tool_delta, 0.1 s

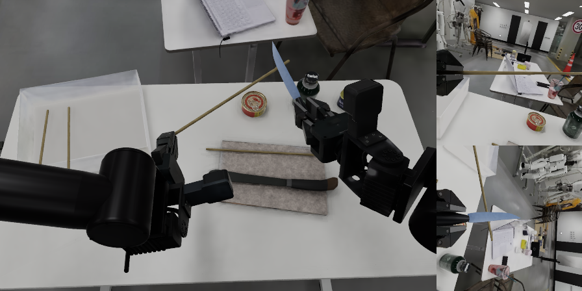R 167 543 370, -35 39 85, 93 0 38, 20. L -96 601 335, 0 32 95, 26 91 -31, 6. Camera 873, 0 88 47, 100 0 0

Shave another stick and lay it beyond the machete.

R500500500500500500480 L509500500504508507494
